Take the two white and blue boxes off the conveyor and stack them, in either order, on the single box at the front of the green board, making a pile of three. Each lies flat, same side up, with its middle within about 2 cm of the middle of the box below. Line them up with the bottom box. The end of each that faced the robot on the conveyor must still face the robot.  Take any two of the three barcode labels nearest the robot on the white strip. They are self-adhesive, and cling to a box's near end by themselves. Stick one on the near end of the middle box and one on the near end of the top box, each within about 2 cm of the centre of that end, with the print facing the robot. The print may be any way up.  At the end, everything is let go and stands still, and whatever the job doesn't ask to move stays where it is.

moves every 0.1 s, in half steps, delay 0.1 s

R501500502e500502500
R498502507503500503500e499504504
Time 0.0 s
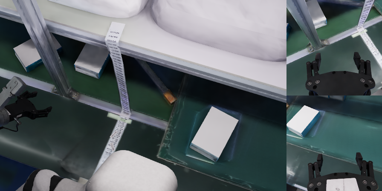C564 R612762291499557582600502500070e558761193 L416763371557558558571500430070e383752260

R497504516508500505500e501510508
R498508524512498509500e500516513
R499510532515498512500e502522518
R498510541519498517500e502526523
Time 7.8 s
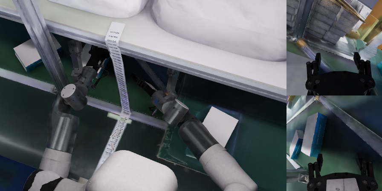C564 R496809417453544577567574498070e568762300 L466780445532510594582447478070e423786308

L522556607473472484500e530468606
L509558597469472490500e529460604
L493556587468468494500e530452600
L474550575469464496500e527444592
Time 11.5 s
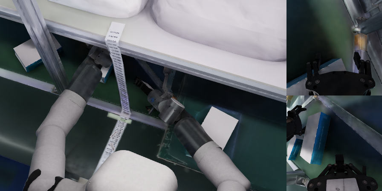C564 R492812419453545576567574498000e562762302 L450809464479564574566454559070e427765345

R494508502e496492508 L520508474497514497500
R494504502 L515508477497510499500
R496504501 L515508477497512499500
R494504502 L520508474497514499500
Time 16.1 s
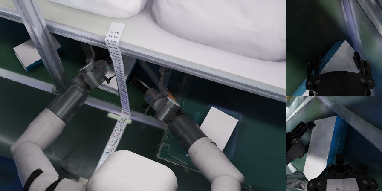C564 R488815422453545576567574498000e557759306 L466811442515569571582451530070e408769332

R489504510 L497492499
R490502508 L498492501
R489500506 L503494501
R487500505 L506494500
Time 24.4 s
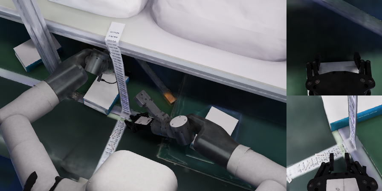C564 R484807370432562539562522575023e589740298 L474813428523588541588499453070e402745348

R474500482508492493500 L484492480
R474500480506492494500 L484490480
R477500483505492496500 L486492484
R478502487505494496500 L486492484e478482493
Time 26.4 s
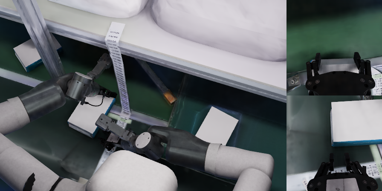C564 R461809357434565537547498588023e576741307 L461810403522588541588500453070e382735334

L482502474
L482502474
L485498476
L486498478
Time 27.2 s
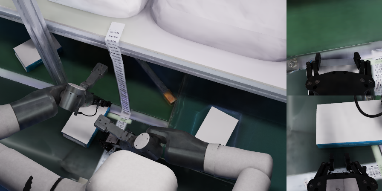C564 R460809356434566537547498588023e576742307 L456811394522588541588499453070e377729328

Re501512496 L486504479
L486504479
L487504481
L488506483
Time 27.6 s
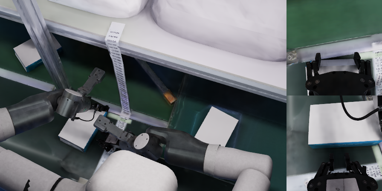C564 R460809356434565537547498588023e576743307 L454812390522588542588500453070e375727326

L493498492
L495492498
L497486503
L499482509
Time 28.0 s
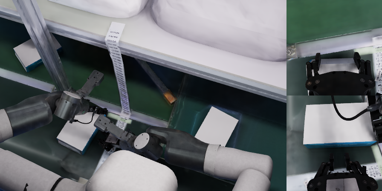C564 R460809356434566537547498588023e576743307 L453812388522589541588500453070e375726325

L500480513
L500480513
L500482513
L500484511
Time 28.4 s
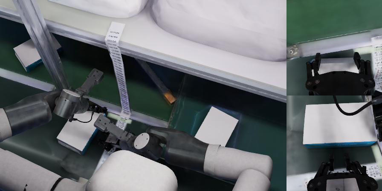C564 R460809356434566537547498588023e576743307 L453810389522589541588500453070e374725324

L500484511
L502484510
L502484510
L502484510
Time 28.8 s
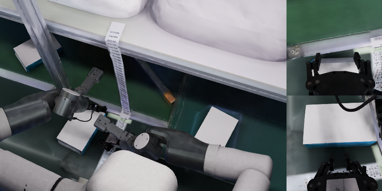C564 R460809356434566537547498588023e576743307 L453808389522589541588500453070e374725324

L500486511
Re501510496 L500486511
Re501510496 L500486511
L502484510
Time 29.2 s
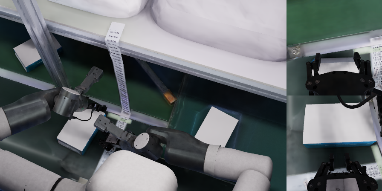C564 R460809356434566537547498588023e576744306 L453807389522589541588500453070e374724324

L502484510
L502486510
L500486511
L500486511
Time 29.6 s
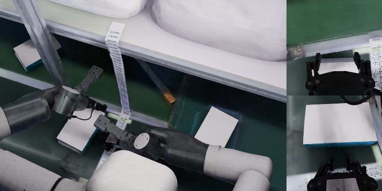C564 R460809356434566537547498588023e576744306 L453806389522589541588500453070e374724324

L500488511
L501490508
L501492508
L501492508
L501490508
L500492506
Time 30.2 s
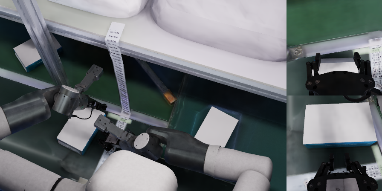C564 R460809356434566537547498588023e576744306 L453805390522588541588500453070e374724324

L499496504
hold
hold
L492498495502502493500
L483498487503504484500
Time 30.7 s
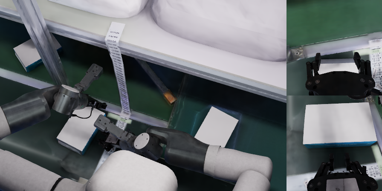C564 R460809356434566537547498588023e576744306 L454804391525587543588498452070e373722322

L469502479502502482500
L469504479502500487500
L471506479502502487500
L475504477502502482500
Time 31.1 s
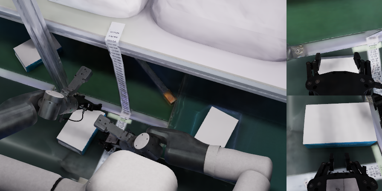C564 R460809356434566537547498588023e576744306 L449803388537581545586488450070e370713315

L468504477502500482500
L471506479501502485500
L472506480499502485500
L470504481501500485500
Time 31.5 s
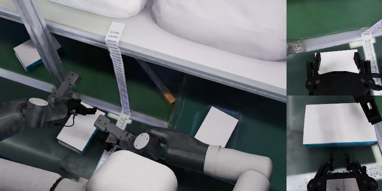C564 R460809356434566537547498588023e576744306 L445802384549574545582477448070e369705309

L468504482503500484500
L470506481501502485500
L470504483500500487500
L470502483502500487500
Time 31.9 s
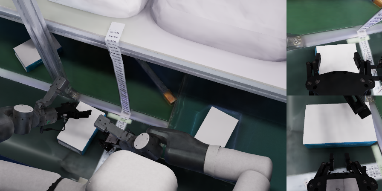C564 R460809356434566537547498588023e576744306 L441802381559566546578468446070e369701306

L470502481501502485500
L474506486499500492500
R497506503 L474504488501500491500
R495512504 L477500483501500485500
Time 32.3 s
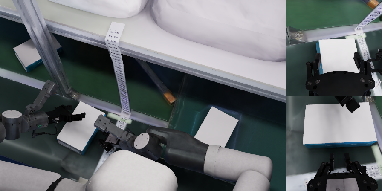C564 R460810356434565537547498588023e576744306 L437800378566559546573462444070e369699305

R493514505 L467504480501500485500
R491516505 L470504481501502485500
R493510505 L478506487499500492500
R494510502e494514496 L484512486499500492500
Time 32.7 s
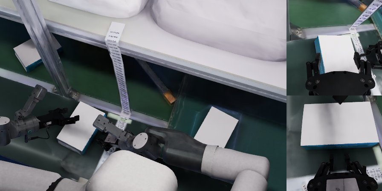C564 R459812357434566537547498588023e574746307 L432800375572552546569455443070e369700305

R493512505e492516496 L488514483501500485500
R491512505 L490526484499500492500
R491510505500498500500 L499532485
R489510506 L505530492
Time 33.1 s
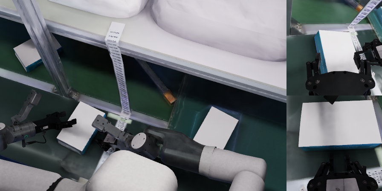C564 R458814358434565536546498589023e573748307 L431803372575546547566452442070e369703307

R491512505 L507530491
R491510503 L506524494
R491506505 L507514491
R488502507 L510508492
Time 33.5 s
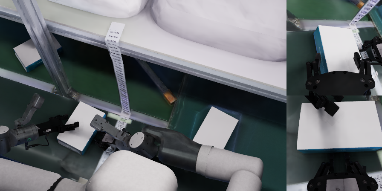C564 R456816359434566536546498589023e571749307 L432807371575547547566452442070e369705309

R488498507e489512500 L513502489
R488496507e490514497 L513500489
R491492505 L508494493
R493486505 L507490491
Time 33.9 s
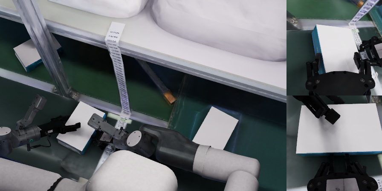C564 R454815360434566535546498589023e569750307 L434807371575547547566452443070e369704308

R493478505 L510482492
R493474505 L510478492
R493470505 L511476494
R496468506 L510476492
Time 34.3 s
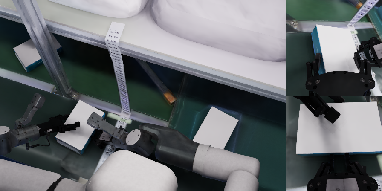C564 R454813359434567535546498589023e569749308 L434803371574547547567452443070e369702307

R496472506 L510484492
R496480506 L510494492
R496484506 L510498492
R496484508 L510498492
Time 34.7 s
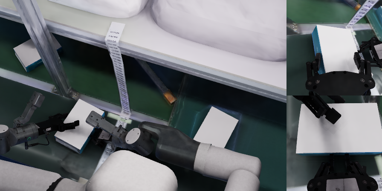C564 R454810359434567535546499589023e570748308 L434801371574547547567452443070e369700305

R496486508e501508496 L510498492
R496488506e501510496 L510500492
R493490505 L510500492
R495490504 L510500492
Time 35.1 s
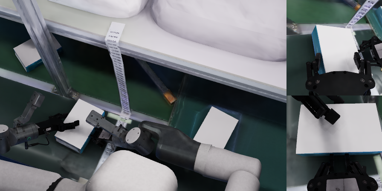C564 R454809360434567535546498589023e570749307 L434801371574547547567452443070e369700305

R495490504 L510500492
R495490504 L510500492
R494490506 L510500492
R494490506 L510500492
R496490506 L510500492
R496490506 L510500492
R494490506 L510500492
R494490506 L508500493
R494490506 L508500493
R494490506 L510500492
R505486502 L519496489
R515482499 L529490485498504494500
R520478497 L534486483498508494500
R516480498 L531488485498506494500
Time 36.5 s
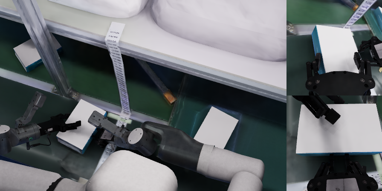C564 R457808358434567535546498589023e573748306 L437800370576546546565451442070e369700305

R517482500 L533490484498506494500
R520484497 L536492483498506494500
R523482498 L538492482499506496500
R525484498 L538492482498508494500
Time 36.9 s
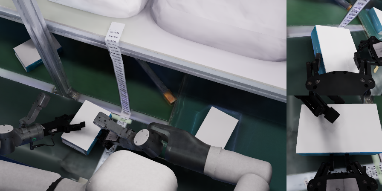C564 R462807357434567535546499589023e578747304 L441798368577545545563450441070e369700305

R523484498 L538492482498508494500
R523484498503502503500 L538492482498506494500
R524484496 L537492480498506494500
R515486499 L530494483499506496500
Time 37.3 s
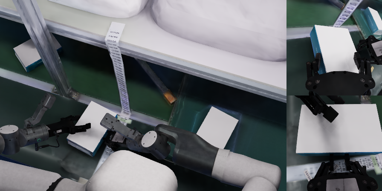C564 R468805355434566535546499589023e583746301 L447797366580543542560448440070e369700305

R515488501 L529496485499506496500
R518486498 L534494483496508495500
R523486498 L538492482496508495500
R523484498 L538492482498506494500
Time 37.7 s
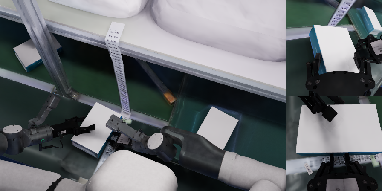C564 R472804353434566536546499589023e587744298 L451796365581543540558447438070e369701306

R525486498 L537492480498506494500
R524486496503500503500 L537492480498508494500
R525486498 L538492482498508494500
R515488501 L531494485498506494500
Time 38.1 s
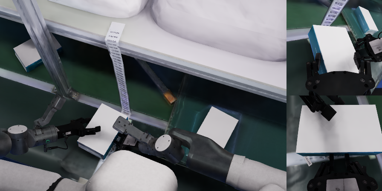C564 R478803352434566536546499589023e591742295 L456795363583541537555445437070e369702307

R515488499 L528494484498506494500
R518486498 L534492481498506494500
R524486496 L537490480498506494500
R524486496 L537490480498508494500
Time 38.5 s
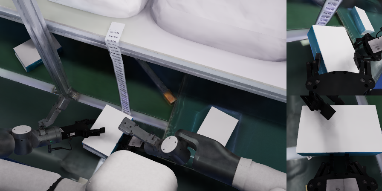C564 R482802350434566536546499589023e595741291 L460794361585539535553443437070e369704308

R524486496503500503500 L537492480498508494500
R525486498 L538492482498508494500
R524486496 L538490482498508494500
R515488499 L529492485499506496500
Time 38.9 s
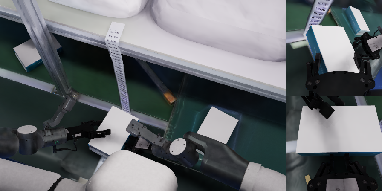C564 R488801348433565536546499589023e599739287 L466792359587537532549442435070e369705309

R515488499 L528492484499504496500
R518488498 L534492481498506494500
R522486496 L537490480498508494500
R524486496 L537490480498508494500
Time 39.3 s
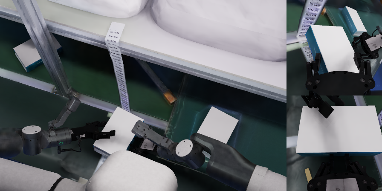C564 R492800347433565536546499589023e602737283 L470792358588536530547441435070e369707310

R524486496505502502500 L537488480498506494500
R522486496 L537490480498506494500
R524488496 L537490480498508494500
R515488499 L528490484498508494500
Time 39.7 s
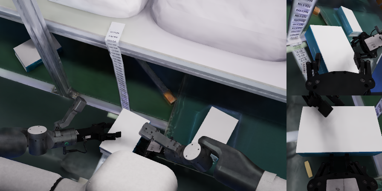C564 R498799345433565537547498588023e605735278 L476790356590534528544439434070e369709312

R515488501 L528490484498506494500
R519488500 L534492483498506494500
R525488499 L538490482498508494500
R525488498 L538490482498508494500
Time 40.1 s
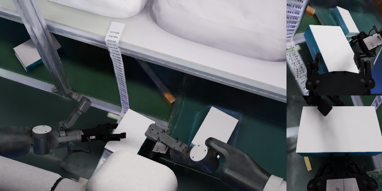C564 R502798344433565537547498588023e607733273 L480790355591533525541438433070e370712313

R523488498 L536490483498508494500
R523488498 L536490483498508494500
R525486498 L538488482498506494500
R515488501 L528490484499506496500
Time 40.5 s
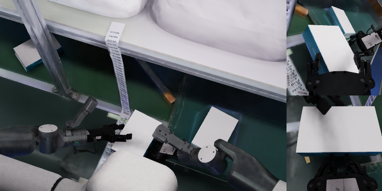C564 R508797343433565537547498588023e609731268 L486789354592531523538437433070e370715316

R513490502 L529492485499506496500
R520490501 L533492486499506496500
R524488502 L538490486499506496500
R524488502503500503500 L540490486499504496500
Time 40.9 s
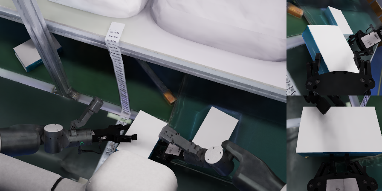C564 R513797342433565537547498588023e611729264 L490788353593530521536436432070e371718318

R526490501 L540490486498504494500
R526490501 L539490484498506494500
R524490502 L538488486499506496500
R514490503 L528490488499506496500
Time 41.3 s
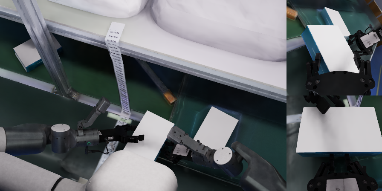C564 R519796342433564538547498588023e612727260 L496788353593530520535436432070e372722321

R514492503 L529492487
R521492505 L535492490
R523490505 L539492490
R523490505 L539490490
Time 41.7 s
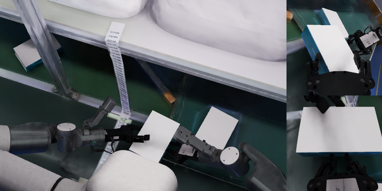C564 R524796342433564538548498588023e612726256 L501787353594529519534435432070e374726323

R523490505 L538492488
R523490505501500504500 L538492488
R523490505 L538490488
R514490503 L528492490
